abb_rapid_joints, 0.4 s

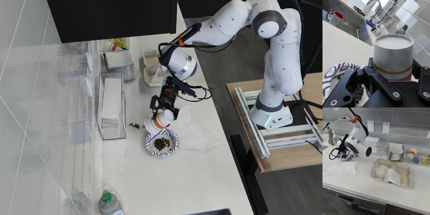R joints -3 14 -8 -132 94 102 -6, 566 133 330, 35 92 -16, 77 -18 61, 70. Camera 651 839 1284, -8 -63 -77, -99 12 0
MoveAbsJ [-3.3,14.4,-8.2,-132.4,94.4,101.7,-6.0], vmax, fine, tool0;
g_MoveTo 70.5;

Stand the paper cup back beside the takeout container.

MoveAbsJ [-6.3,9.4,-11.6,-136.5,90.2,99.9,-26.7], vmax, fine, tool0;
g_MoveTo 70.1;
